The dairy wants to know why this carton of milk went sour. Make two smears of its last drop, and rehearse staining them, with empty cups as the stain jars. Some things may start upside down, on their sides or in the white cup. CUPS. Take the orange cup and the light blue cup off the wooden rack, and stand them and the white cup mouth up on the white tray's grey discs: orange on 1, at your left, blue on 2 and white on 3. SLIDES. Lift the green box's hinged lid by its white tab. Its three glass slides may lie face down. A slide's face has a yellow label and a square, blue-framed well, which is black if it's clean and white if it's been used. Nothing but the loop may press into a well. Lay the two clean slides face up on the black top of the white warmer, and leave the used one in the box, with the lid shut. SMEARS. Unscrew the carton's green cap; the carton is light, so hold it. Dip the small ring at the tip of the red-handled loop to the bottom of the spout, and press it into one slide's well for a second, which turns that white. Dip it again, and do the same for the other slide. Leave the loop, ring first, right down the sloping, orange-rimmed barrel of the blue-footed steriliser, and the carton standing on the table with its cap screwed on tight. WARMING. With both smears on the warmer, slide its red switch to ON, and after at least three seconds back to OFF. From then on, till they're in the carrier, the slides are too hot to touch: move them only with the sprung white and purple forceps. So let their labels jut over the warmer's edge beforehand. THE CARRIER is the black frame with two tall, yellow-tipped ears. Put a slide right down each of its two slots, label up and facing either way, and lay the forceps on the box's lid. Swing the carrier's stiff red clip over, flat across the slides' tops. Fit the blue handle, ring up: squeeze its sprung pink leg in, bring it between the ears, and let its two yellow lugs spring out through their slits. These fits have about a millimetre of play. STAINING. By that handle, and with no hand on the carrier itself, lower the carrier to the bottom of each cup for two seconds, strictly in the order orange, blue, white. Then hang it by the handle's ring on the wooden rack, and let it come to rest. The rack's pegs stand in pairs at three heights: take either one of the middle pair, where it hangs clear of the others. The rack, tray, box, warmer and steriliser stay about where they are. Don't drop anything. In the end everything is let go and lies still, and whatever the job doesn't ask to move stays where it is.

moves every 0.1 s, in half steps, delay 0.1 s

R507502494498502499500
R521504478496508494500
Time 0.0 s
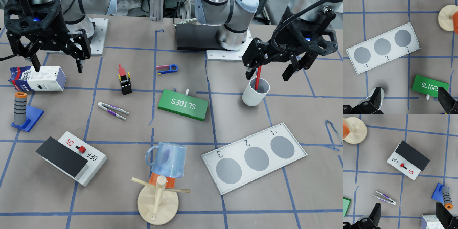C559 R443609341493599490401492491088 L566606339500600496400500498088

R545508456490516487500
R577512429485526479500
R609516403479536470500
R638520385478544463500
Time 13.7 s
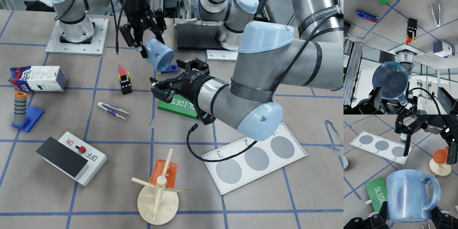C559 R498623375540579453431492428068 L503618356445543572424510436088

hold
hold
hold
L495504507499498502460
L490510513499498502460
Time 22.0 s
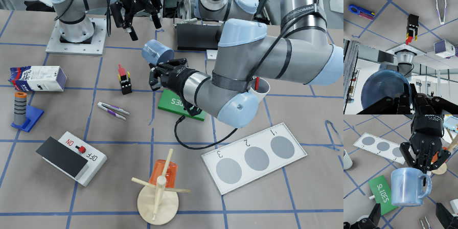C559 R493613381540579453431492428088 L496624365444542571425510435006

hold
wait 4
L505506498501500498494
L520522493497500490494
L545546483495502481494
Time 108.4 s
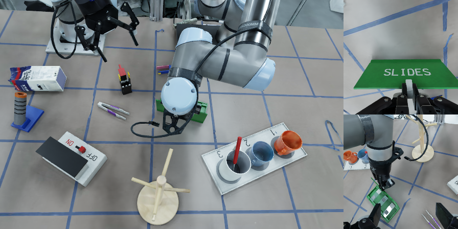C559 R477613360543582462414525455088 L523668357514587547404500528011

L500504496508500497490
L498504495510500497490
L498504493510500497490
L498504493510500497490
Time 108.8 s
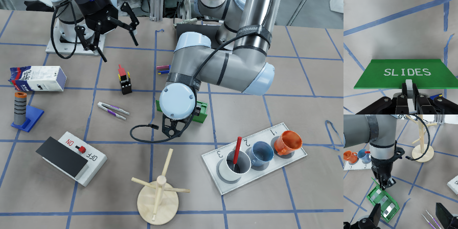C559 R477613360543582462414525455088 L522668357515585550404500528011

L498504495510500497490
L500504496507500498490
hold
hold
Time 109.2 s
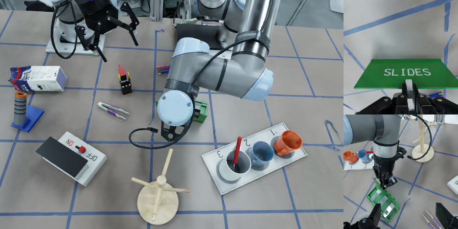C559 R477613360543582462414525455088 L522668356516583553404500528011

hold
hold
hold
hold
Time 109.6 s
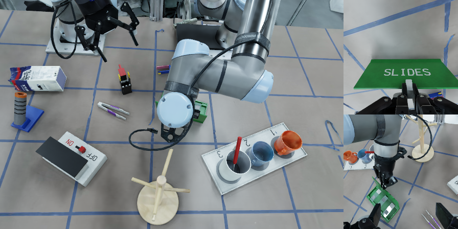C559 R477613360543582462414525455088 L522668356516583554404500528011

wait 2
L501500503500500500525
L501500503500500500525
L501500503500500500525
L499500502500500500525
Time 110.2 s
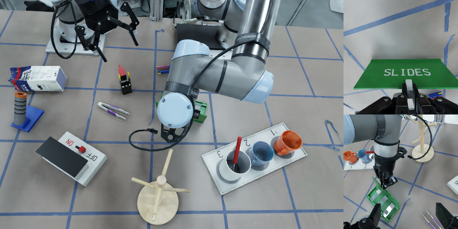C559 R477613360543582462414525456088 L522668355515583554404500528015

L499488502500500500521
L500476500
L500466500
L499454497
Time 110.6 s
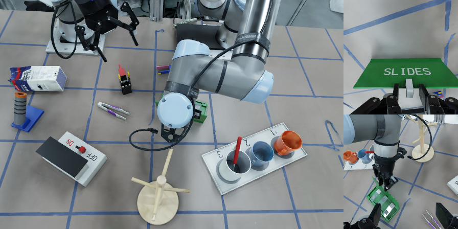C559 R477613360543582462414525456088 L522668356516583554404500528036

L499450497
L499448497
L499446497
L498450499
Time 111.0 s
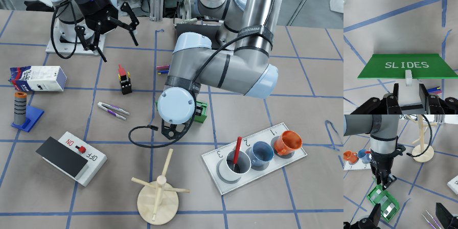C559 R477613360543582462414525456088 L522663356516583554404500528036

L498450499
L498448499
L499454497
L499466497
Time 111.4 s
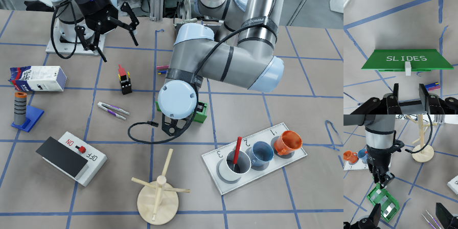C559 R477613360543582462414525456088 L522656356516583554404500528036

L499476497
L499486497
L498490499
L498492499
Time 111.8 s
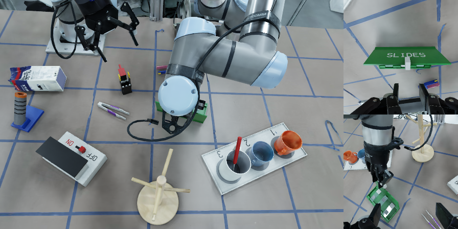C559 R477613360543582462414525456088 L522654356516583554404500528036

L498494499
L498494499
hold
hold
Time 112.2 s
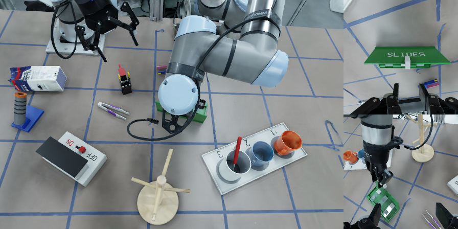C559 R477613360543582462414525456088 L522654356515583554404500528036

hold
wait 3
L502504501
L502506507493500502500
L502512516486500503500
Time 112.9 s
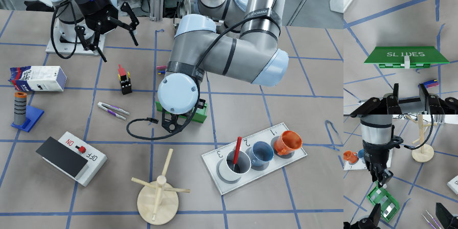C559 R477613360543582462414525456088 L522653356515583554404500528036

L506520528476500506500
L508526540469500507500
L511530554461500511500
L512536567454500512500
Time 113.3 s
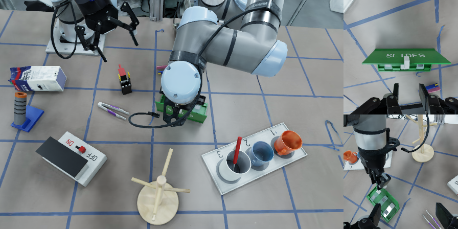C559 R477613360543582462414525456088 L523656359513589545404500528036

L516540579449500514500
L518542591445500515500
L521544599444500517500
L523544606444500517500
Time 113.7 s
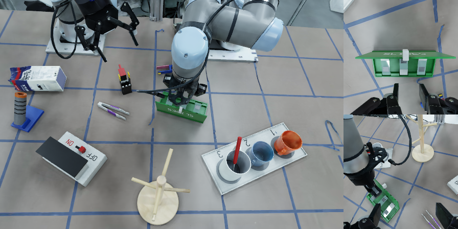C559 R477613360543582462414525456088 L524660369508597525404500528036

L525544606447500515500
L525540605451500515500
L525536596456500513500
L522530582466500510500
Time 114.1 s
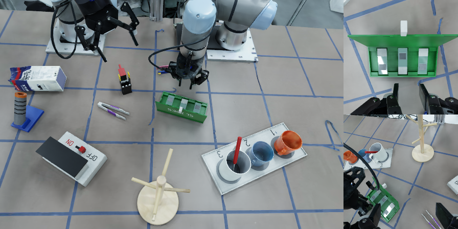C559 R477613360543582462414525456088 L527664379502600505404500527036

L516524562474500507500
L510516540483500504500
L506510524490500503500
L504506512
